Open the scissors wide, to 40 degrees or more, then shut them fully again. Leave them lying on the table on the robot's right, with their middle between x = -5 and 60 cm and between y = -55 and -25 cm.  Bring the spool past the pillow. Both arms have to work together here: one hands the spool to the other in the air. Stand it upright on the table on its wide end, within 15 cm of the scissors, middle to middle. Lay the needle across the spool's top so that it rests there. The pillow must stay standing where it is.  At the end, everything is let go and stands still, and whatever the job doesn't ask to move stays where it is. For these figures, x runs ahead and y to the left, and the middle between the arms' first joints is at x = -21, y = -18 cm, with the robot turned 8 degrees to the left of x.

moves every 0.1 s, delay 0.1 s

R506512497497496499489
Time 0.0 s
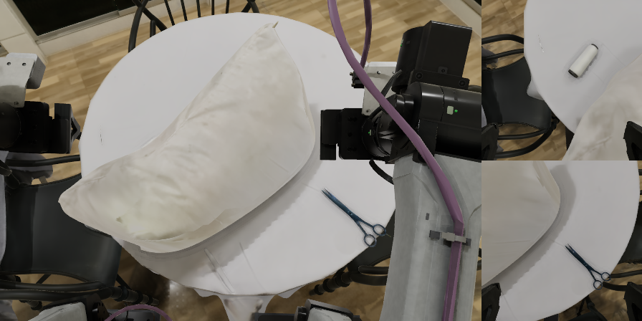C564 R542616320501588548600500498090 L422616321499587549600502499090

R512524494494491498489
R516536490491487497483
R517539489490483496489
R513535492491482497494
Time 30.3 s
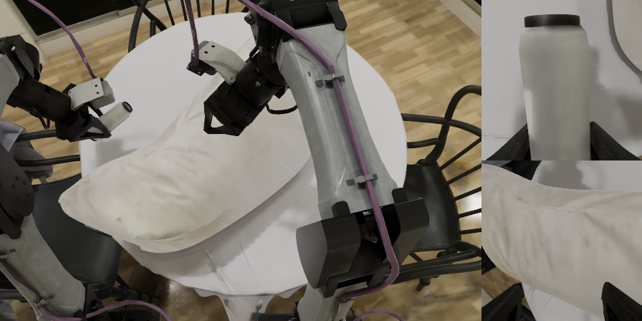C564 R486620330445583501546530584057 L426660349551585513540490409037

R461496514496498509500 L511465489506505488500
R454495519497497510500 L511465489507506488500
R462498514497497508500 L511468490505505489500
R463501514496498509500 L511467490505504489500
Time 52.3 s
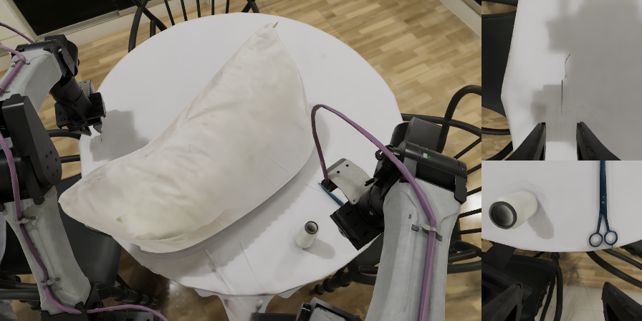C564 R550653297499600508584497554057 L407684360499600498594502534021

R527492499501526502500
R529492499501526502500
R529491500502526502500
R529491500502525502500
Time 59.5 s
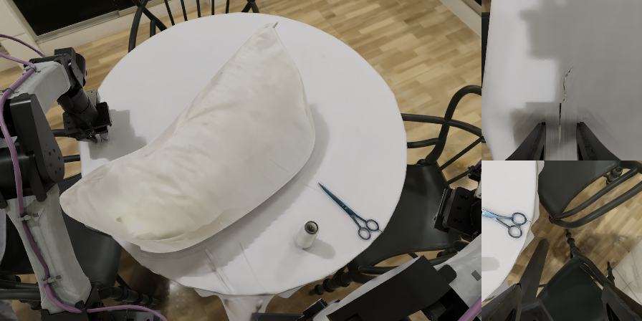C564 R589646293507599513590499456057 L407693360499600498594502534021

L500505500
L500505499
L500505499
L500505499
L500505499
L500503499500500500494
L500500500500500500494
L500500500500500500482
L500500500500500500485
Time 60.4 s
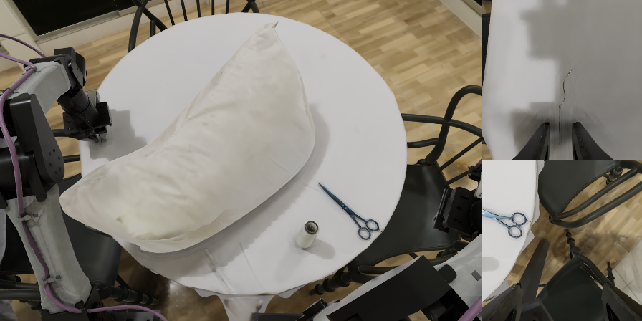C564 R589646293507599513590499456057 L407693360499600498594501534010

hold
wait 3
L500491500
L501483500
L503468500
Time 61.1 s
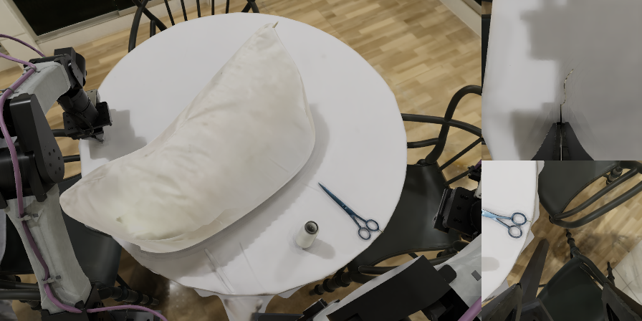C564 R589646293507599513590499456057 L407693360499600498594501534000

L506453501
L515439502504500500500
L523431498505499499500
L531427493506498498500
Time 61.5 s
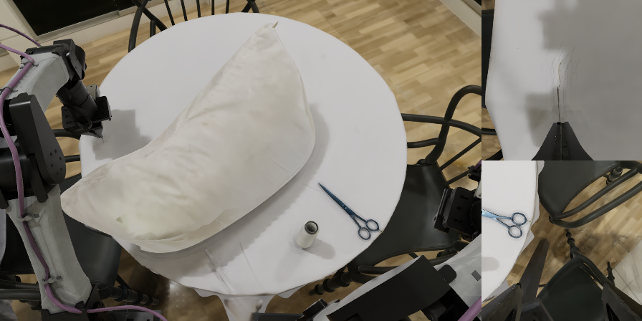C564 R589646293507599513590499456057 L410685360499600496595502532000

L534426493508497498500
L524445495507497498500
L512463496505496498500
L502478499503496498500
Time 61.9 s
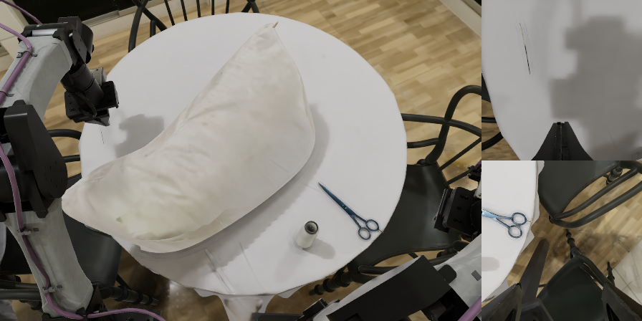C564 R589646293507599513590499456057 L420670358500600501595499531000

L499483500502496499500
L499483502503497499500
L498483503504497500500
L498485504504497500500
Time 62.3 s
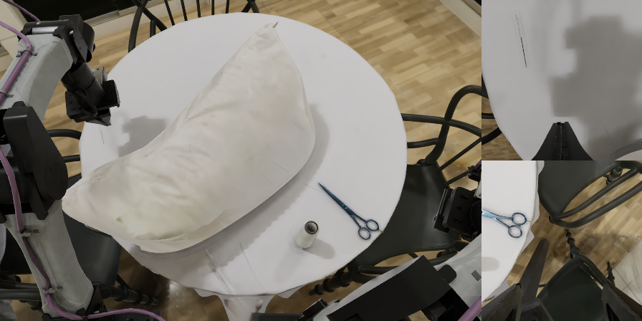C564 R589646293507599513590499456057 L421668357501600500595499532000

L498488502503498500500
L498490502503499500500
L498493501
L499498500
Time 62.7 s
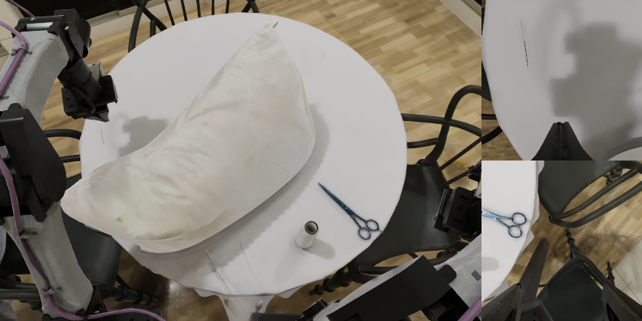C564 R589646293507599513590499456057 L420665358501600503594498534000

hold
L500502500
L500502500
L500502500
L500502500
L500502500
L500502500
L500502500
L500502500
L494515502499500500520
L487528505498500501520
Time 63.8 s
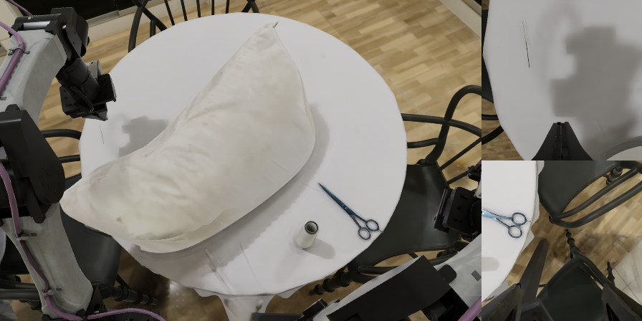C564 R589646293507599513590499456057 L420665358501600504594498534003

L486531504498500501514
L483541505496500501500
L483547505495501501500
L483549505494501502500
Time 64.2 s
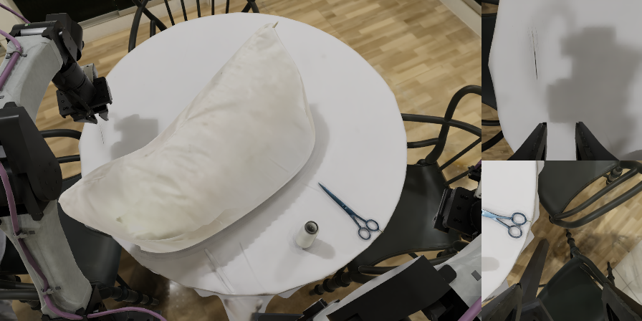C564 R589646293507599513590499456057 L416670360501600504593498536020

L487541502495502502500
L489535502496502502500
L490531501496502502500
L489531501496501502500
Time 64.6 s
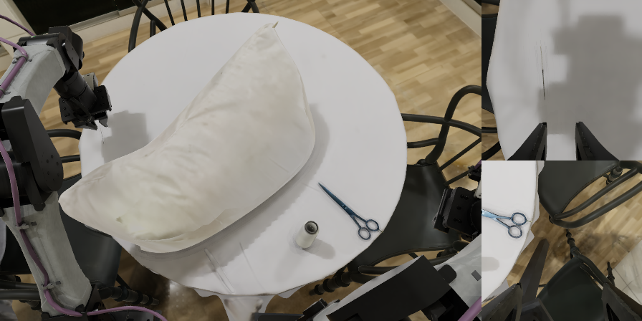C564 R589646293507599513590499456057 L412678361501600502593498536020

L490531499495501502500
L491527499496501502500
L493524499496502502500
L494522498496502502500
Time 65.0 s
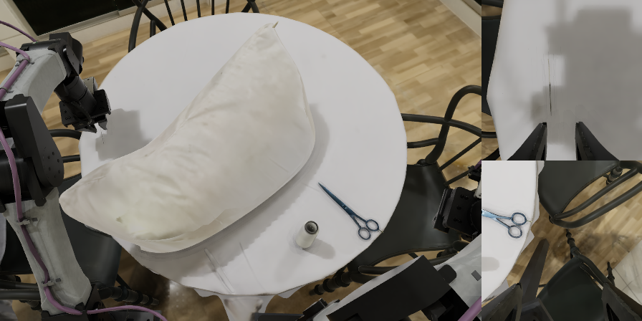C564 R589646293507599513590499456057 L410683362500600502593499536020

L495523497496502501500
L496524497496501501500
L497524496496501501500
L498523495496501501500
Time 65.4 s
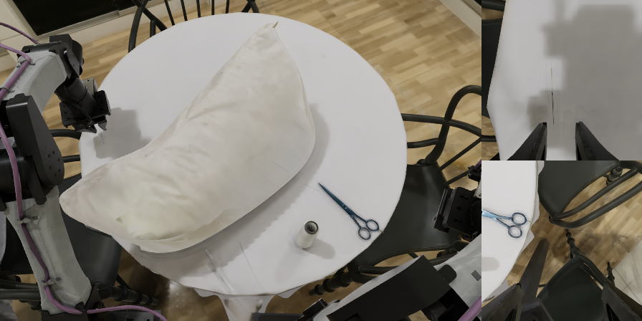C564 R589646293507599513590499456057 L409685363500600502593499536020

L498522494495501501500
L498519494495501501500
L498518494495501501500
L498517494496501501500
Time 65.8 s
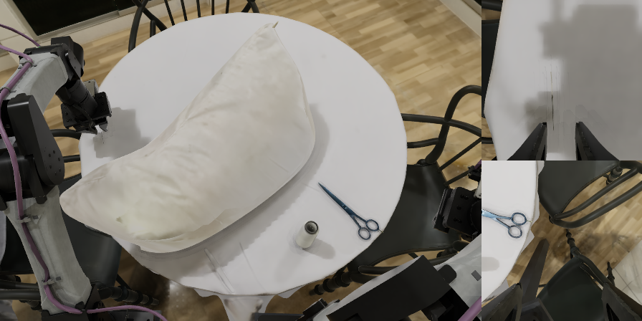C564 R589646293507599513590499456057 L409686363500600502593499536020

L498517494496501501500
L498515494496501501500
L499510495497501501500
L499504498
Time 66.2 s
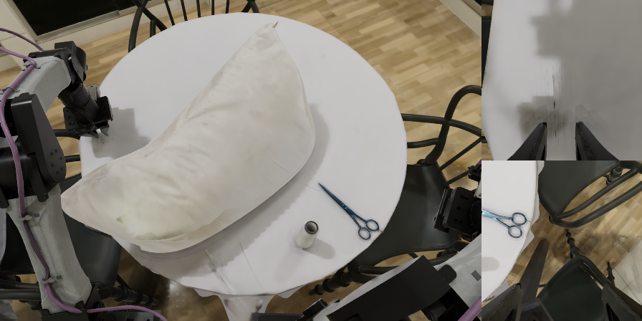C564 R589646293507599513590499456057 L409690362499600499594501535020

hold
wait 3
L499500499500498500500
L498501497500496500500
L498502497500496500500
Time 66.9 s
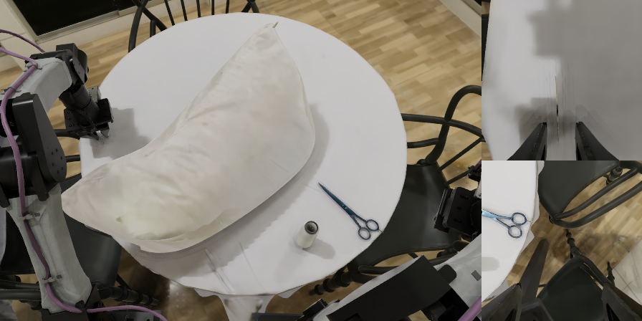C564 R589646293507599513590499456057 L408691361499600498594502535020

L499503498500497500500
L499501501
L500501502
L500502501
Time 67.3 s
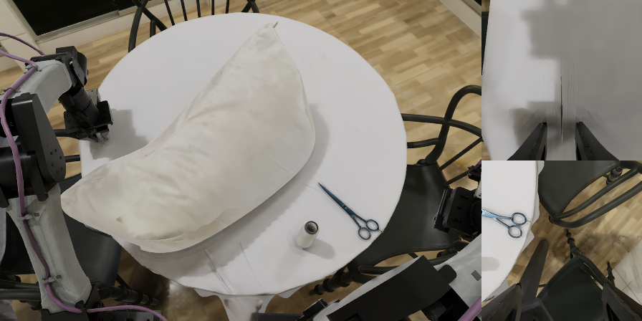C564 R589646293507599513590499456057 L408692361499600498593502535020

L500504500
L500503499
L500503499
L500502499
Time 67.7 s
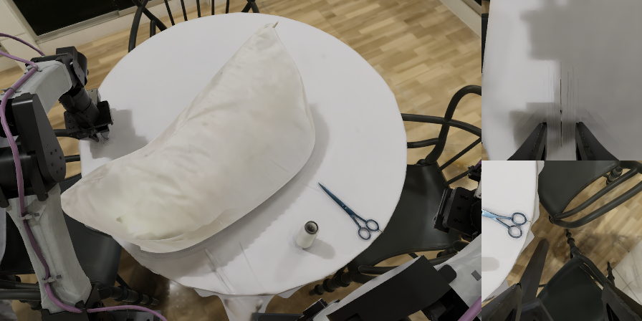C564 R589646293507599513590499456057 L408693361499600498593502536020

L500502499
L500502499
L500502499
L501502499
L500502499
L500502499
L500502499
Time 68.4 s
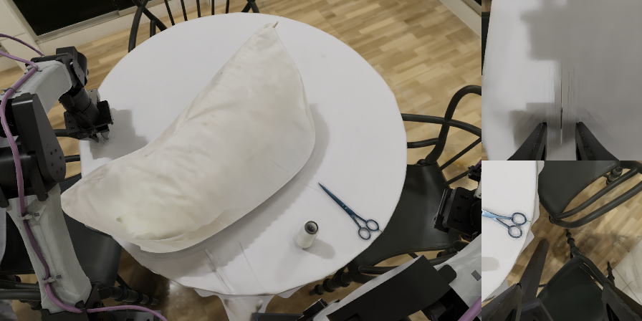C564 R589646293507599513590499456057 L408693361499600498593502537020

L500502499
hold
hold
L500501500500500500495
L500501500500500500495
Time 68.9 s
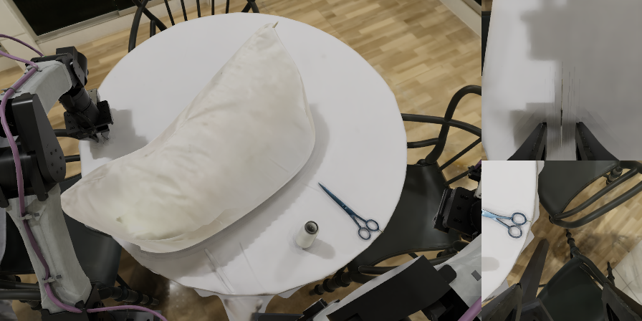C564 R589646293507599513590499456057 L408693361499600498593502538019

L500500499500500500482
L500501499500500500485
hold
hold
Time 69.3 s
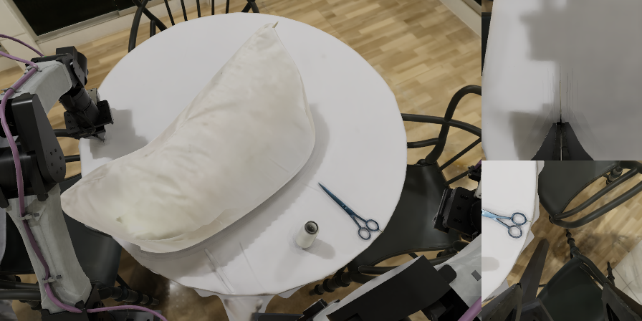C564 R589646293507599513590499456057 L408693361499600499593501538000

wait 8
L500501498
hold
hold
L500501498
hold
hold
hold
L500492498
L500483499
L503468498
L506453498
L515437500503501499500
L524426500506501499500
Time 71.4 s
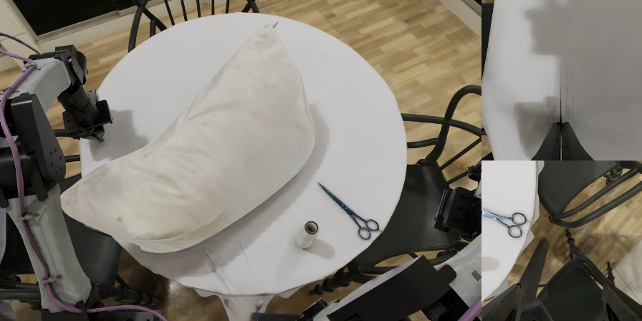C564 R589646293507599513590499456057 L408690359500600495592502539000

L534422496507501498500
L541422494508501497500
L532442496506500497500
L519460497504500497500
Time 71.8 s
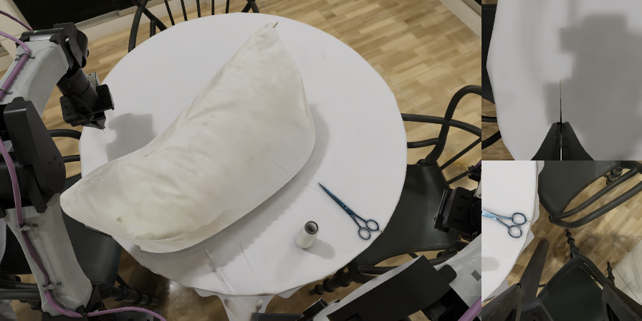C564 R589646293507599513590499456057 L416673358499600499592501538000

L509474499503500498500
L505480500503500498500
L505480502504500499500
L505480503504501499500
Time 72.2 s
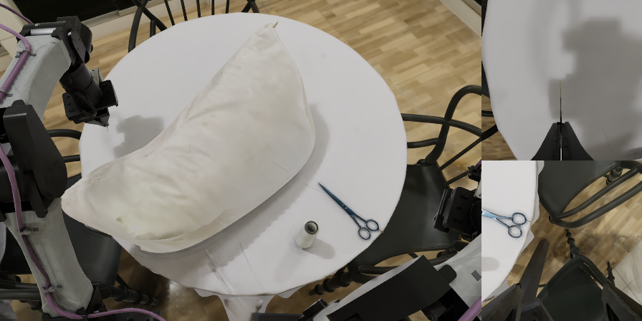C564 R589646293507599513590499456057 L419670357500600499592500539000

L504480503504501499500
L502482503504500499500
L502488502503500499500
L501496500
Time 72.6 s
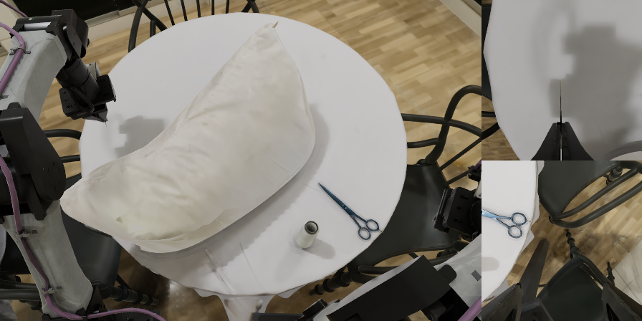C564 R589646293507599513590499456057 L419665358501600502592498539000

L501502500
L500504500
L500503501
L500504500
L500503501
L500503501
L500503500
L500503500
L500503500
L514488495501500499500
L528472490503500498500
